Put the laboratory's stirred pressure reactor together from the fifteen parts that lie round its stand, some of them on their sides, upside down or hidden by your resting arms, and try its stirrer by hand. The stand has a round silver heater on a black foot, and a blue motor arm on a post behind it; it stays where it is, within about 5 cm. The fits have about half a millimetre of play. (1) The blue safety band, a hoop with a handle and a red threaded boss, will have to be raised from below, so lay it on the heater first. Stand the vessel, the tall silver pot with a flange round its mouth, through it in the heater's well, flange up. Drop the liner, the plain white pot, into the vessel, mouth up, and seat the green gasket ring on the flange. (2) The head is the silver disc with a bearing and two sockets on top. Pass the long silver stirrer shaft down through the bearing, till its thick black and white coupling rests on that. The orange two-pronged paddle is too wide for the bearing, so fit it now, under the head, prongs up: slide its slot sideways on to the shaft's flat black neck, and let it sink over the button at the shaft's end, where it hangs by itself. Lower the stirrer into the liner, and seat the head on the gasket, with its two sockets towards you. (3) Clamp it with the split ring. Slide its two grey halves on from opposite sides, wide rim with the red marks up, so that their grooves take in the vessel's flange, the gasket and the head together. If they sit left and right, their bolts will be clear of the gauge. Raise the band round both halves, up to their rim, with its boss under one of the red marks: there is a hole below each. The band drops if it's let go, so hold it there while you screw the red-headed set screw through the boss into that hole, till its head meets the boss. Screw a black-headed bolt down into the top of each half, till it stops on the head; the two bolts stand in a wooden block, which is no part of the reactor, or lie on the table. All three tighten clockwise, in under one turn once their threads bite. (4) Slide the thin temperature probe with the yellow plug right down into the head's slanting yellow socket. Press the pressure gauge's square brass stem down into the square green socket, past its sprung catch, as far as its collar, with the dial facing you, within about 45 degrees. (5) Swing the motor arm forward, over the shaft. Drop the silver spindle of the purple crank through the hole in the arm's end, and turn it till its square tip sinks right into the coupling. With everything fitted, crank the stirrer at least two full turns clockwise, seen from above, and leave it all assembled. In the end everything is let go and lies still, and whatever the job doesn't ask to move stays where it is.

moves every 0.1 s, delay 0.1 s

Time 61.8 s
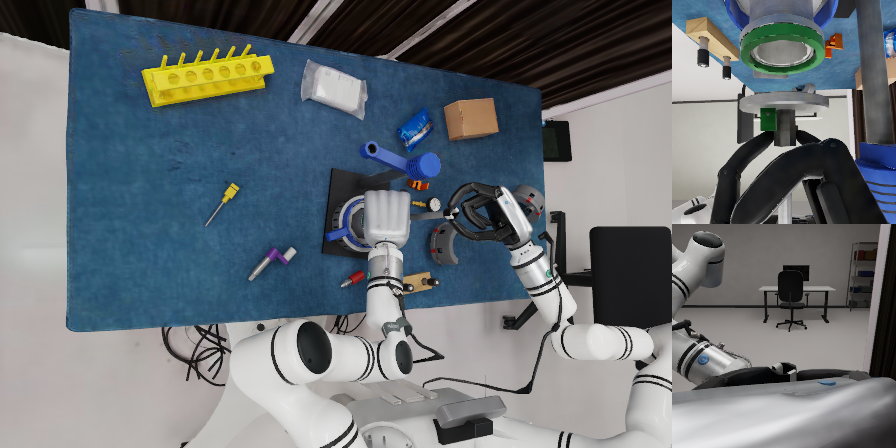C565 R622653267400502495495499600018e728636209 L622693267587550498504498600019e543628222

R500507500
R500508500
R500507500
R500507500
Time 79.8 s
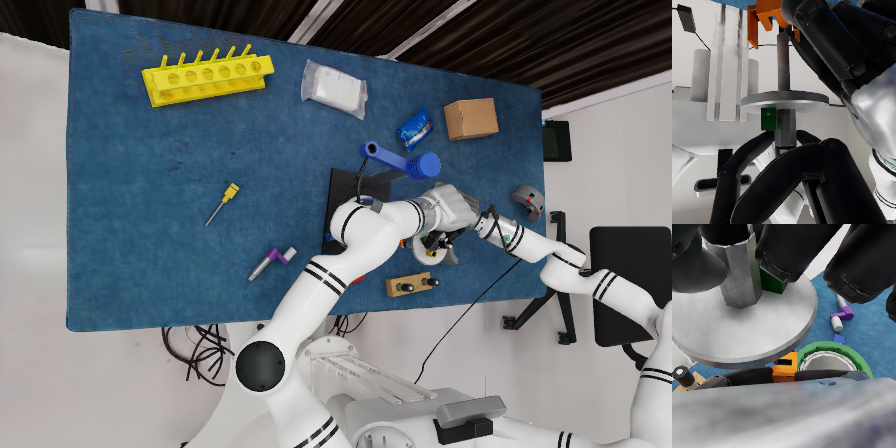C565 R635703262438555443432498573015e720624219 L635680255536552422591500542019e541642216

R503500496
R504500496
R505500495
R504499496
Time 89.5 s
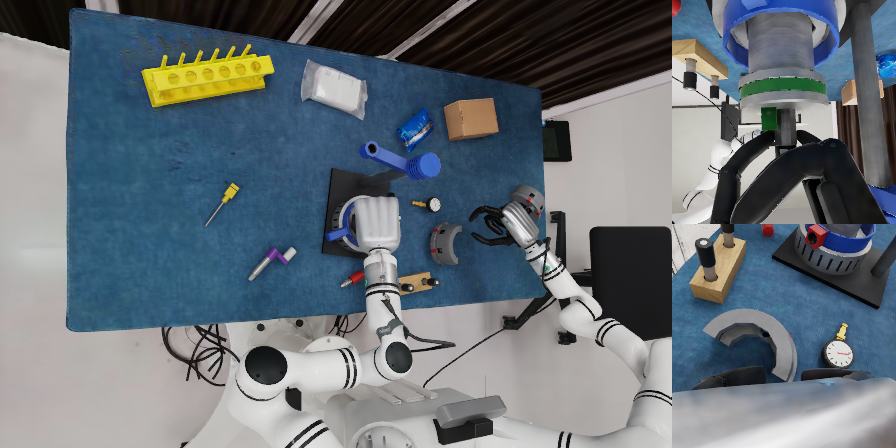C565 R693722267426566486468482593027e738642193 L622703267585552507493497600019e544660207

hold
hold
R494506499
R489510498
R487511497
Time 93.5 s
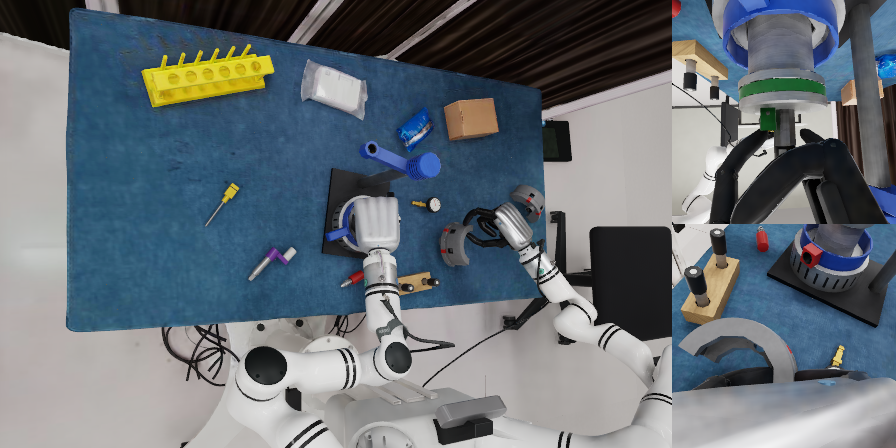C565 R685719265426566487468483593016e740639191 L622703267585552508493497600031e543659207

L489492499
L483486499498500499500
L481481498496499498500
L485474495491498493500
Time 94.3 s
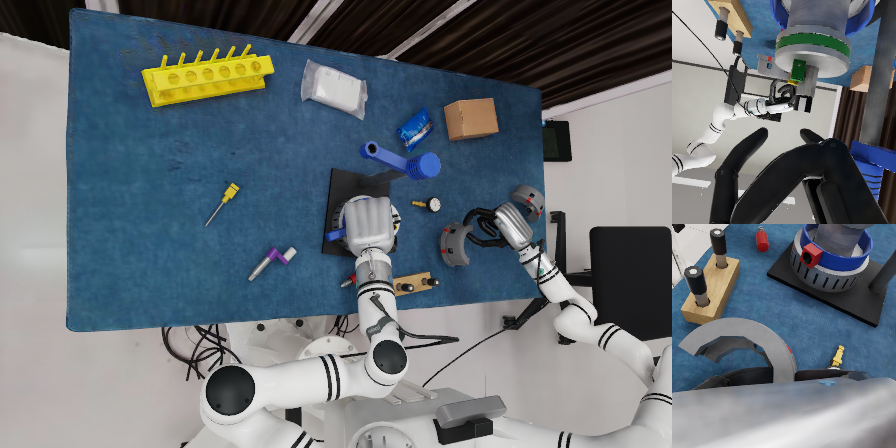C565 R685719265426566487468483593016e740639191 L615690261594533498493526596031e529647204

L496500486478497483500
L496502485478497483500
L496501486477496482500
R496492501505494501490 L496501486477497482500
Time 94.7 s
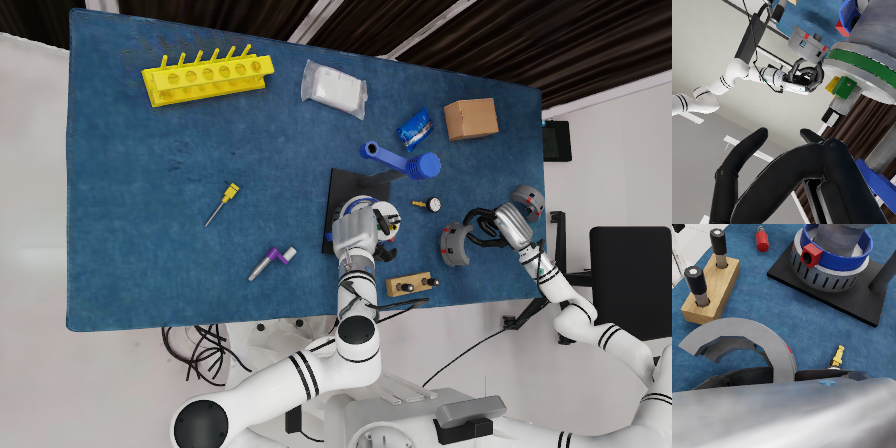C565 R685719265426566487468483593016e739639192 L614691254600506495500556583031e521641199

R492484502510489501490 L496501487477497482500
R487477503515484501490 L497501487477496482500
R484473503517481502490 L497502487477495482500
R483471504519479502490 L498502486476495482500
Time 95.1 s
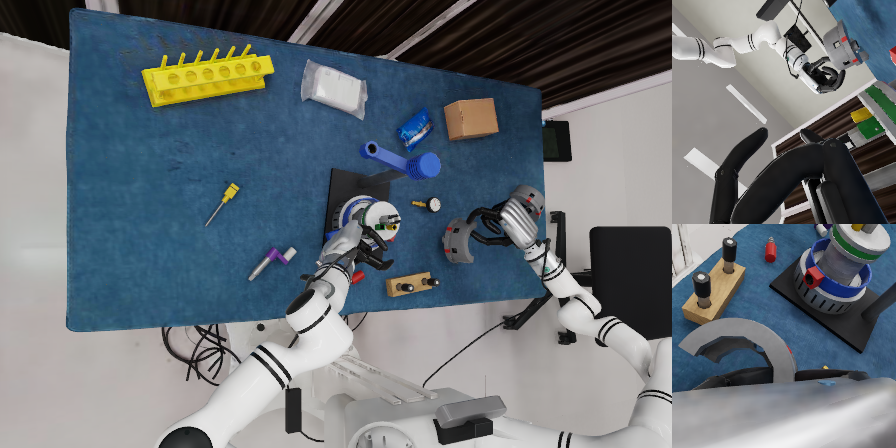C565 R681710267427566484452466580016e736641196 L613691248598480500515577562031e518641194

R482471504520478502490 L499502485475496482500
R477474498519480502490 L499501485476496482500
R471477492518482503490 L499501485476496482500
R461480483516485505490 L499502485476497482500
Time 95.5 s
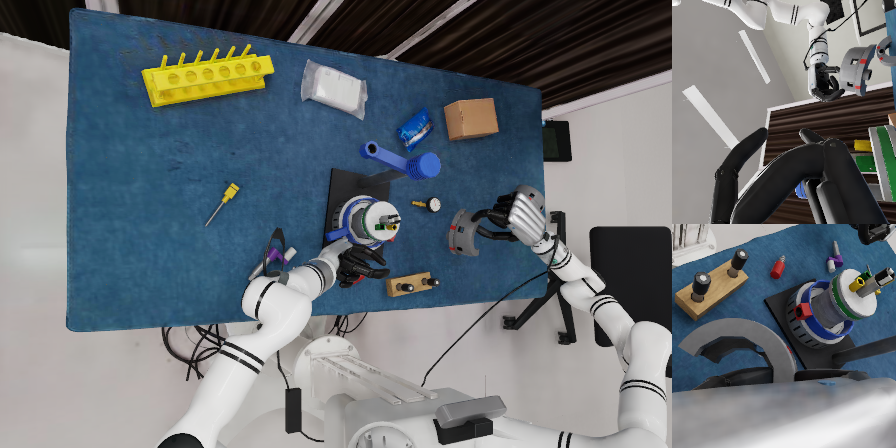C565 R672699266429568482434445552016e729647202 L612692242590459515534587536031e519648189

R453482477516487507490 L499503485477497482500
R449483471514487508490 L500510487480497485500
R448482471515488508490 L500517488483498487500
R449482471514488508490 L501521490487499490500
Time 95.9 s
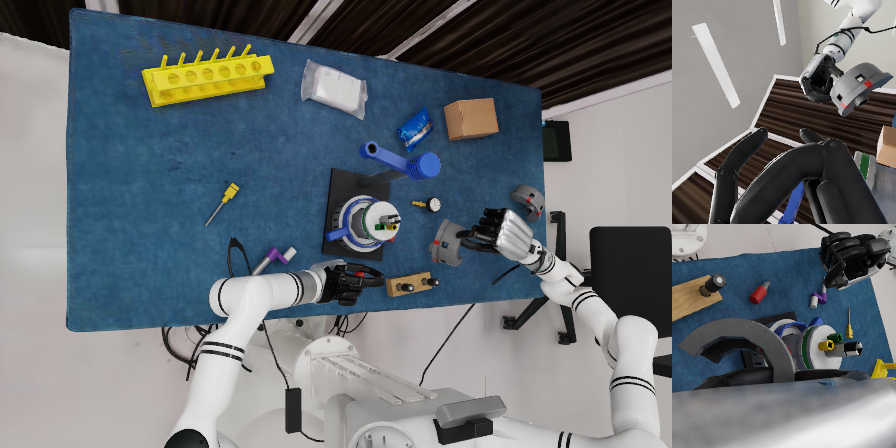C565 R654692256426565486433430526016e724651205 L612696237578446531552584514031e524658186

R450483471513488508490 L501522491489499492500
R456485474512489507490 L502516494493499495500
R460486476511490506490 L502509496495500497500
R469489482509492505490 L502503499
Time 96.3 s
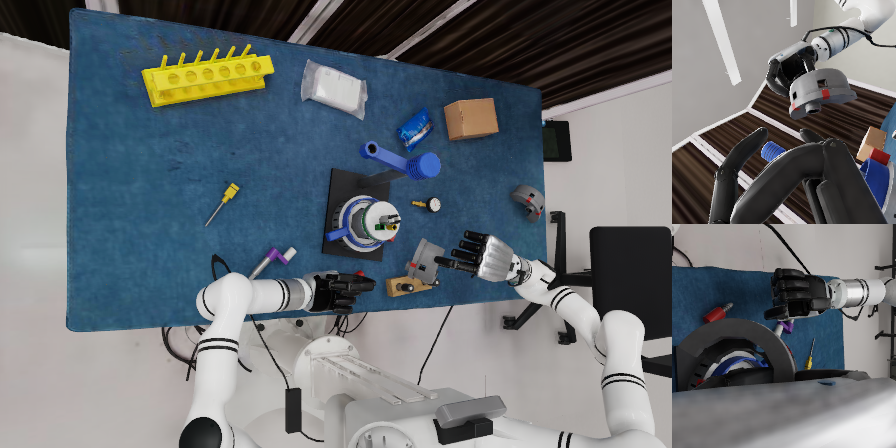C565 R636686245422561487438421503016e719654208 L612703235573444538559581506031e529664186

R474491485507493504490 L501501499
R483495490505496503490
R489497493503497502490
R495499497
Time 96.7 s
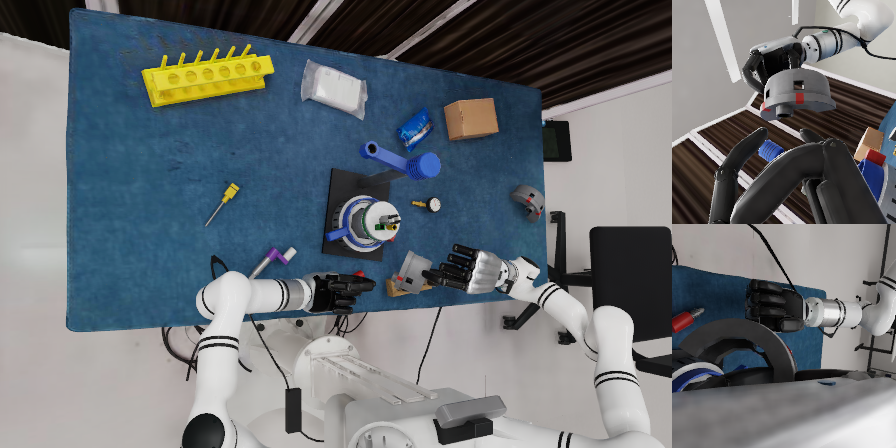C565 R629683241420558486442419493016e715656209 L612704235573444539559581505031e530664187

R498499499
hold
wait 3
L505495503501499501500
L509491505
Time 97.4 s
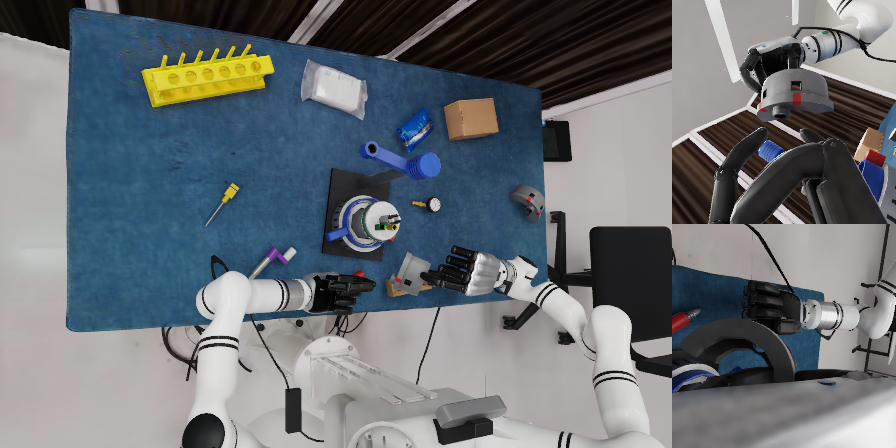C565 R629683241420558486442419492016e714656210 L613702235573444539559580506031e530664187

L510491506502499502500
L511492506
L513491507
L514491507
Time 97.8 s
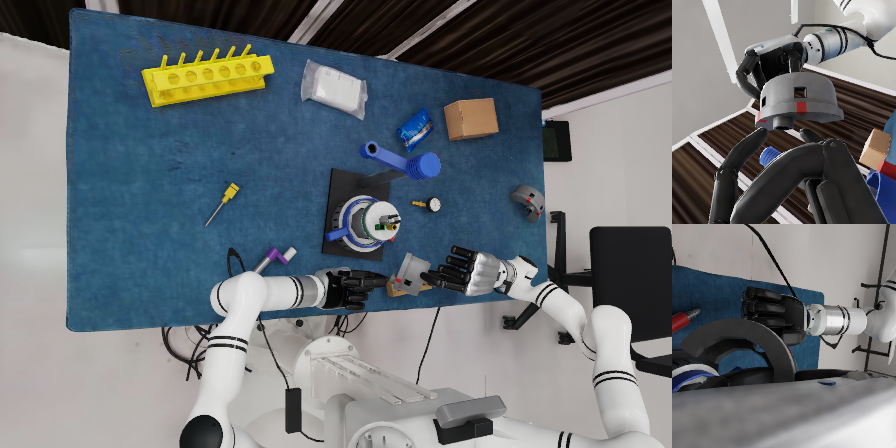C565 R629683240420558485442419492016e714656210 L618698238573444539558581507031e529663187

L508495504
L502499502
hold
hold
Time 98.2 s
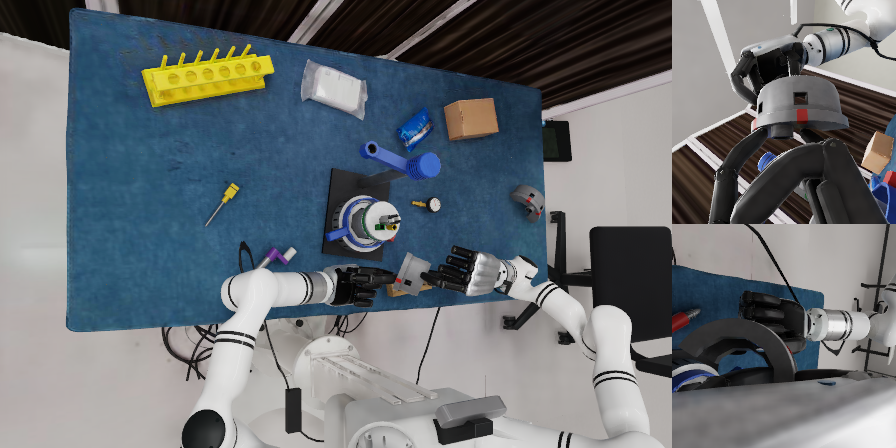C565 R629683241420558486443419492016e714656210 L620697239573444539558581507031e530663189

L499500501500500501465
L499500501500500501465
L500501500500500500484
L500501500500500500484
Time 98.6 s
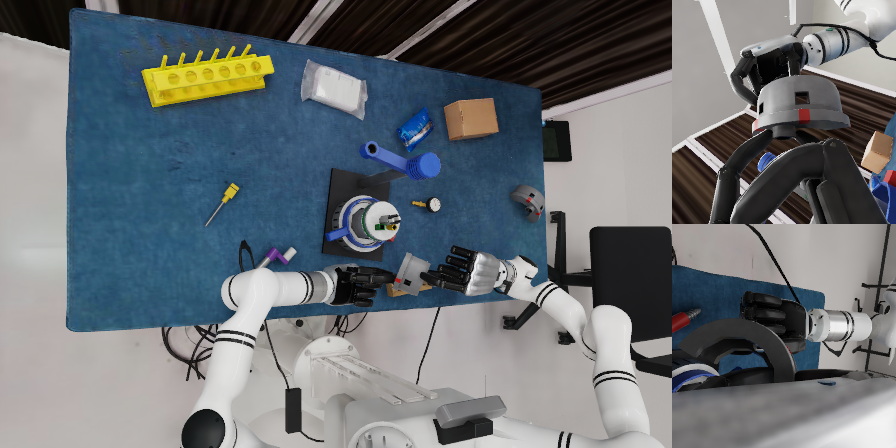C565 R629683241420558486442419492016e714656210 L620697239574444538558581507020e530662189

L500501500500500500484
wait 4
R500500500499500500527
R500500500499500500527
R500500500500500500518
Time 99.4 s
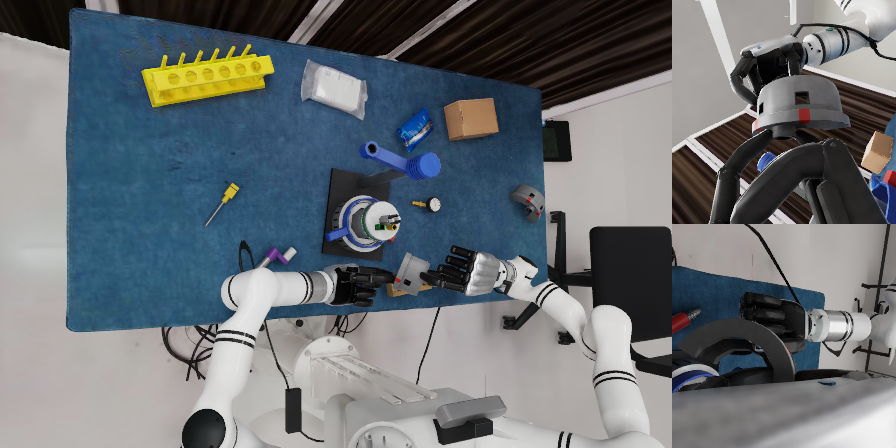C565 R629682240420557485443418492030e714656210 L620697239574445539557582507020e530663189

R500502500500500499505
R500502500
hold
hold
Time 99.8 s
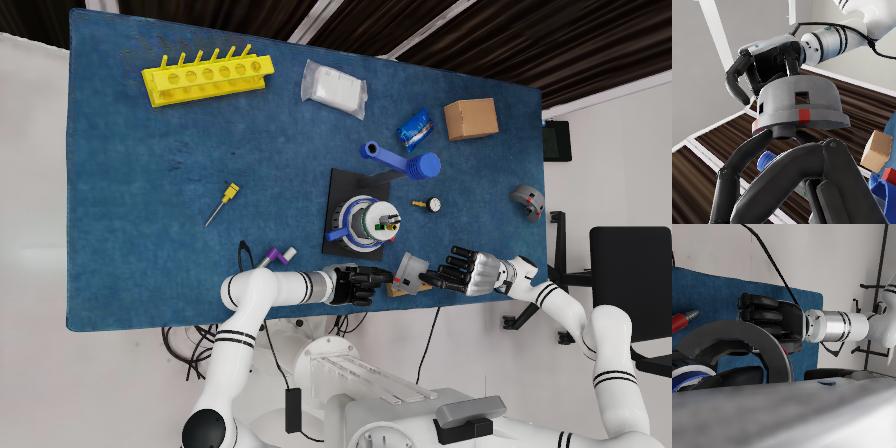C565 R629683240420558485443418492032e714655210 L620697239574445539557582507020e530663189

R506497501
R512492502
R521491504501502498500
R527492505501503497500
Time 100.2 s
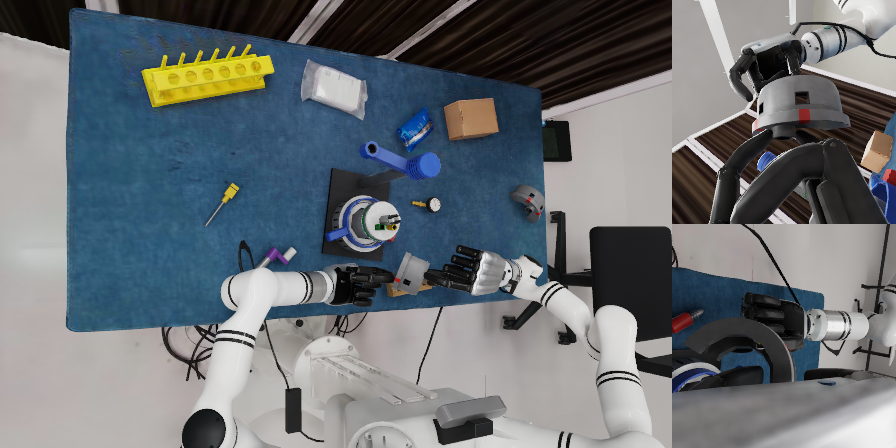C565 R633680241420559486442419492032e718652209 L620697239574445539557582507020e529662190

R539503508501507490500 L487496508504501505490
R548512510501511485500 L475493517508503510490
R556519511501513481500 L461490527513505515490
R557522510501514480500 L454489530515506517490
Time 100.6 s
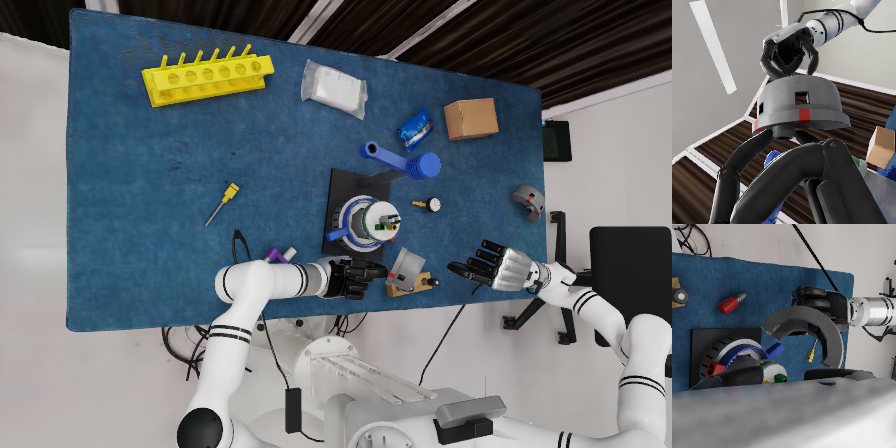C565 R651684246431573498427431499032e730642204 L611695244581450530548587513020e527655193

R557523511502515479500 L458491530517507518490
R557523511501514479500 L466494526519509518490
R557522510501514480500 L478497520521511516490
R558522511502515480500 L486501517522511514490
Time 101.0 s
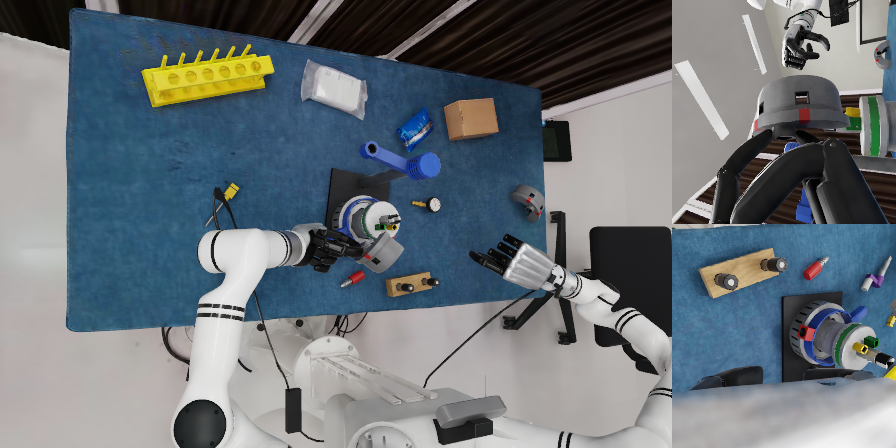C565 R674693251456589513412455514032e740630195 L597692254594467507529590532020e524644201

R558523510501515480500 L490503515523512513490
R557523511501515480500 L491503515524512514490
R557523510501514480500 L491502515524511514490
R556522510501514480500 L491502515524512514490
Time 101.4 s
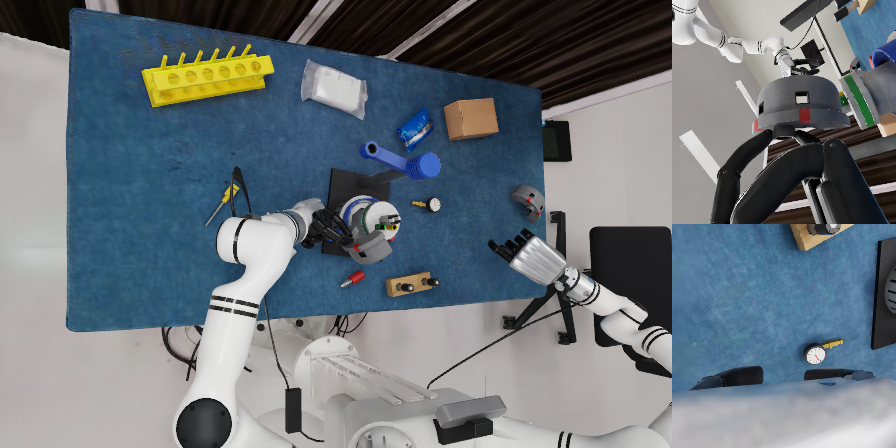C565 R697703256487597522407481532032e744622188 L594693259597488481521580556020e523639203

R556522511501515480500 L490502515523512514490e498496499
R555522511501515481500 L491502515523512513490e497499497
R554522510502515481500 L494504513524512512490
R553521510502514481500 L496506510525511512490
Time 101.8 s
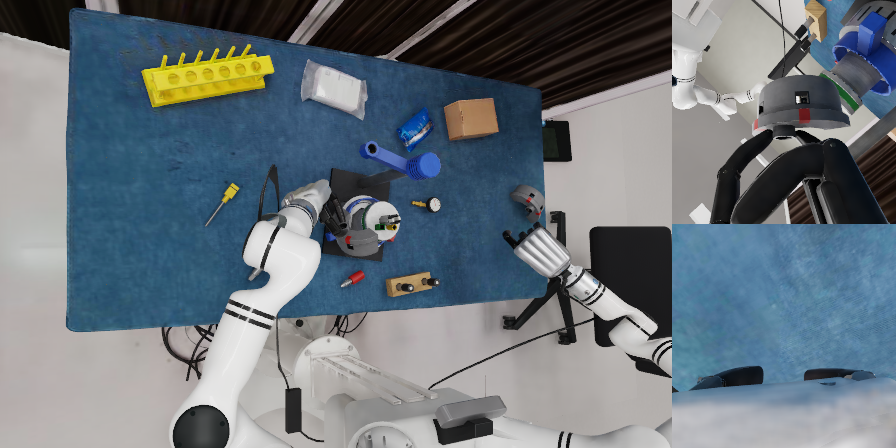C565 R720712262521594526414506550032e745620184 L592694264592516464520562576020e522637201

R546520508500513484500e501508495 L502509506525511511490
R541518508501512486500 L506511504525511510490
R531515506501509489500 L508512502526511509490
R526514504500508492500 L509512501526512509490
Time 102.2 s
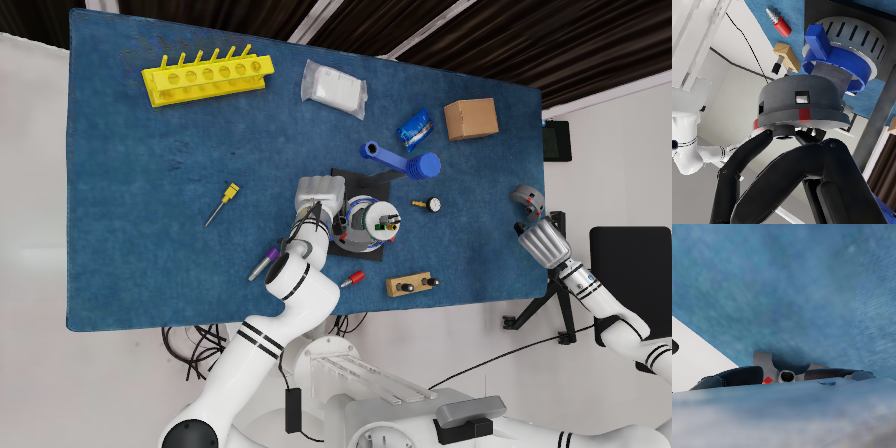C565 R738719265545586522426522564032e746623181 L594698265581543460526534590020e520641196

R516508504500505495500 L510511500525512509490
R509505502500503497500 L511510501525511508490
R503502501 L511509501521509507490
R501502500 L511508500517507506490
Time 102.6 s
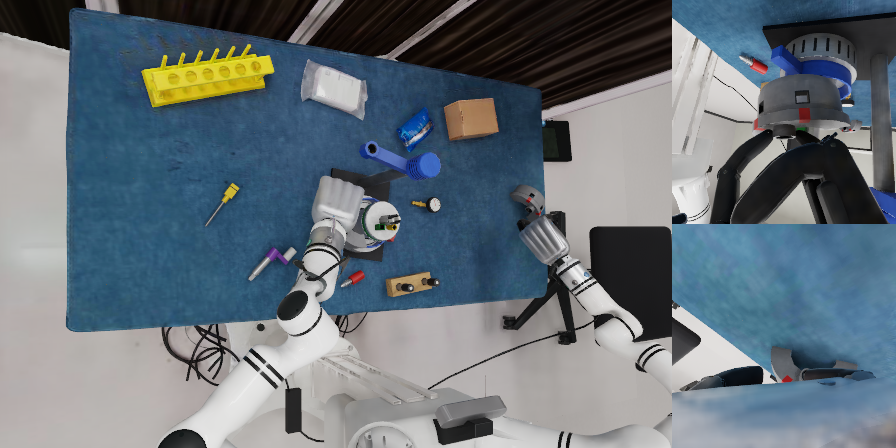C565 R743721267551583520431526567032e746626180 L598703265567566467538508592020e521651189

L513504501511504503490
L514502501505502501490
L509501501
L506500501
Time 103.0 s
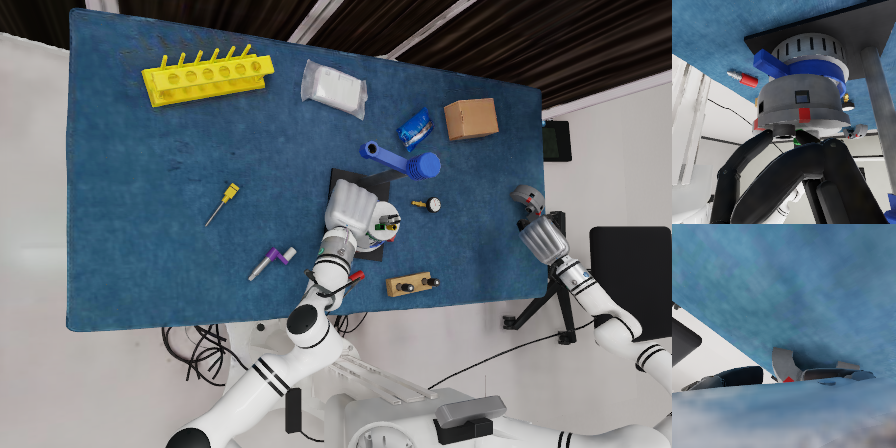C565 R743722267551583520431526567032e746627180 L603704265564571470542500591020e524658186

L503500501
L501499501
L499499502
L499499502
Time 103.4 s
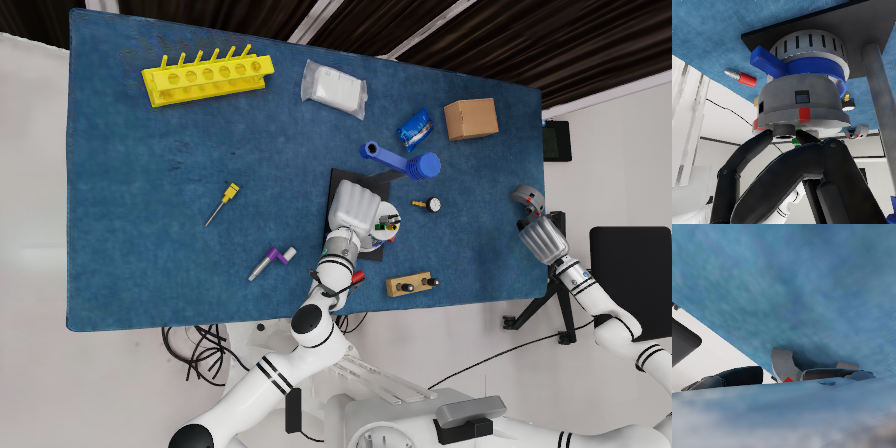C565 R743722267551583520431526567032e746627180 L604704265564571470542500591020e525659187

L499499502
L499499502
L499499502
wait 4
L499499500501500498490
L498499499502500495490
L499501499501500497490
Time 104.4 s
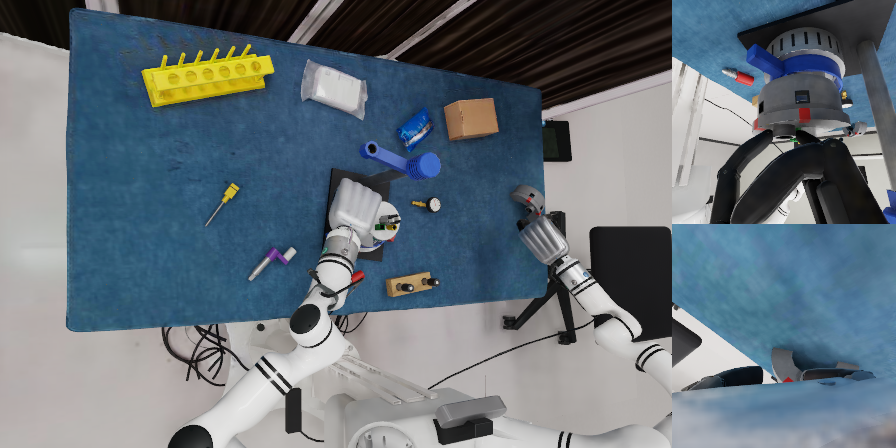C565 R743722267551583520431526567032e746627180 L604703266566570472542497591020e525659186

L503501499
L506500499
L508499500
L508499500
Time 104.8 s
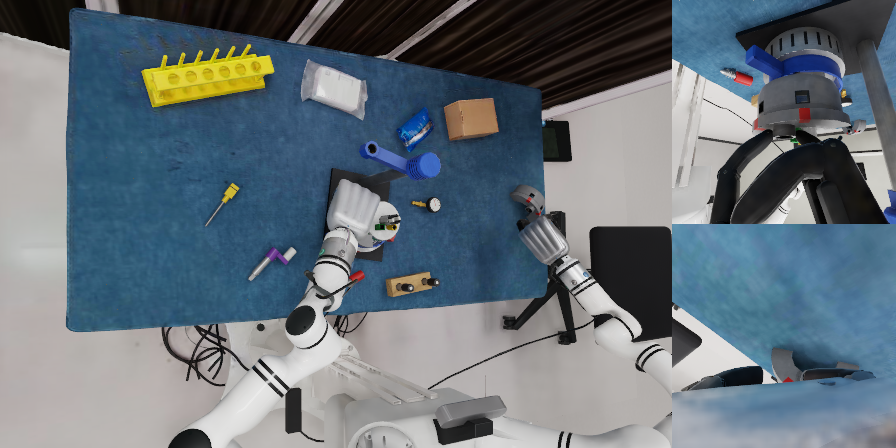C565 R743722267551583520431526567032e746627180 L605704266566570472542497591020e525660185

L507499500
L507499500
L508499500
L507499499
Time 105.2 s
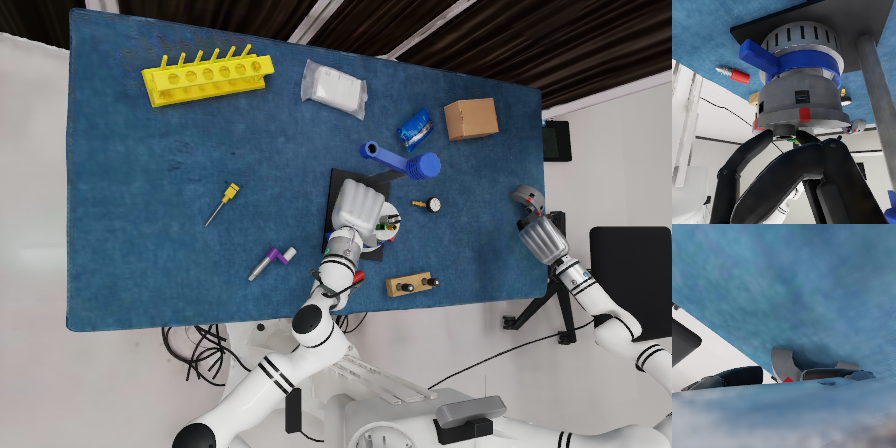C565 R743722267551583520431526567032e746627180 L607704266566570472542497591020e527661186

L507500499
L500500500
L500500500
hold
